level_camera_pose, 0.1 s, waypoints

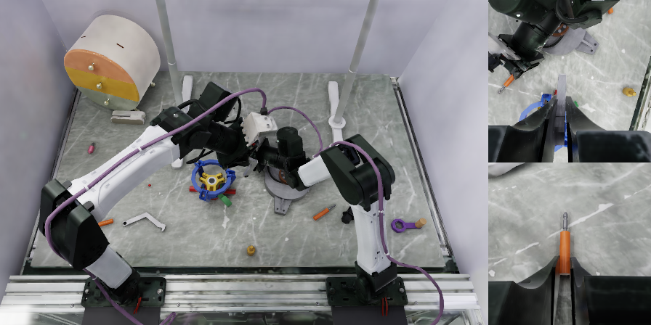R 24 935 575, -84 31 44, 48 3 88, 11. L 30 730 439, 69 70 18, 24 1 -97, 9. Camera 954, 3 86 51, 100 -4 0
R506734394416531544548503588011 L508683360569570518524501403009

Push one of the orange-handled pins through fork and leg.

R508723393415528544546502589000 L507683360569570518525501403000
